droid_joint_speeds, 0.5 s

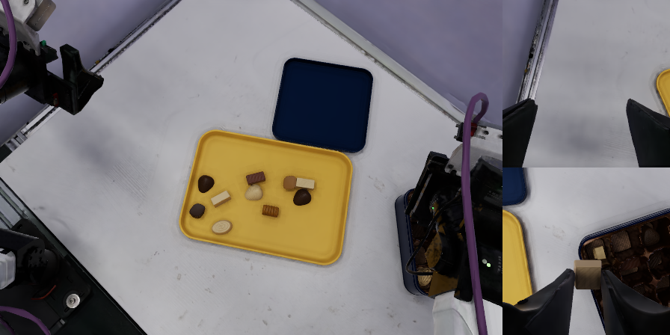R joints 20 127 116 -38 -2 -4, 530 -111 138, 61 26 -75, 41 -91 2, 25. L joints 28 58 52 -27 14 9, 293 421 223, 84 17 -51, 20 -98 0, 86. Camera 247 -6 762, 19 20 -96, 68 -73 -2

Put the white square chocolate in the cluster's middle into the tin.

[-0.22, 0.17, 0.04, 0.13, -0.28, -0.27, 0.78, 0.00, 0.00, 0.00, 0.00, 0.00, 0.00, 0.00]
